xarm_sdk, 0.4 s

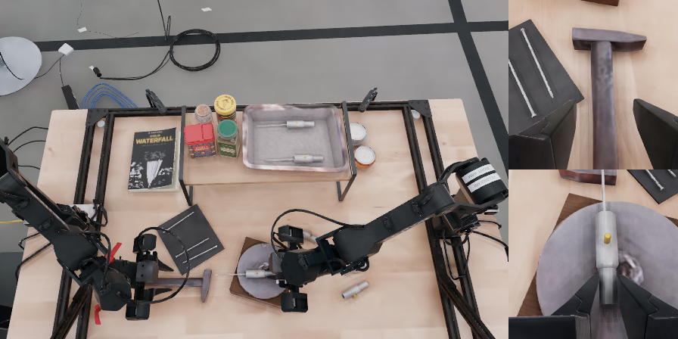R -116 -14 70, 1 62 -78, 100 -1 1, 12. L -120 234 44, 0 -69 -73, -100 2 -2, 40. Camera -296 31 1046, 42 -1 -91, -3 -100 0
right.set_servo_cartesian([-115.6, -14.0, 69.7, 179.3, -38.4, 89.7])
right.set_gripper_position(126)
left.set_servo_cartesian([-120.5, 234.4, 44.4, -178.6, -43.4, -92.3])
left.set_gripper_position(427)

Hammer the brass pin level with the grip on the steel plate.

right.set_servo_cartesian([-115.7, -13.7, 69.6, 179.4, -38.5, 89.8])
right.set_gripper_position(0)
left.set_servo_cartesian([-119.6, 229.9, 32.8, -178.7, -43.2, -92.3])
left.set_gripper_position(430)
